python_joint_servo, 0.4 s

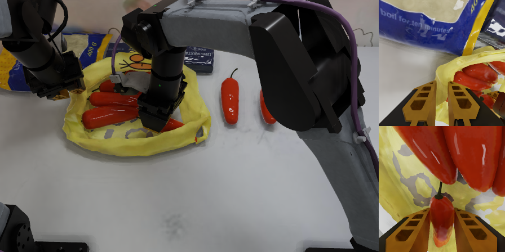R joints 46 138 112 -65 -16 -23, 284 82 18, -21 18 -96, 91 -33 -26, 33. L joints -1 95 59 -41 3 -23, 331 265 61, 23 -5 -97, 35 -93 13, 14. Camera -81 5 570, 54 2 -84, 2 -100 -1
right.servo_j([0.808, 2.401, 1.957, -1.141, -0.279, -0.409])
right.gripper.move(0.033)
left.servo_j([-0.024, 1.656, 1.032, -0.714, 0.044, -0.397])
left.gripper.move(0.014)

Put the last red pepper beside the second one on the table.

right.servo_j([0.816, 2.416, 2.000, -1.212, -0.269, -0.481])
right.gripper.move(0.025)
left.gripper.move(0.009)
